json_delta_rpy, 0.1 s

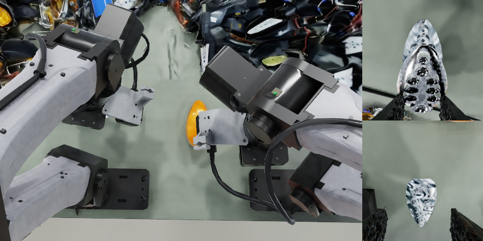R 82 -93 54, 1 -1 -100, 100 4 1, 55. L 145 209 42, 5 41 -91, -99 12 -1, 32. Camera -36 2 704, 22 4 -97, 1 -100 -4

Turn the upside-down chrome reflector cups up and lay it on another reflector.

{"right": {"grip": 0.59}, "left": {"position": {"x": -1.0, "y": 0.2, "z": 0.9}, "rotation": {"roll": -0.1, "pitch": 0.4, "yaw": 0.1}, "grip": 0.31}}
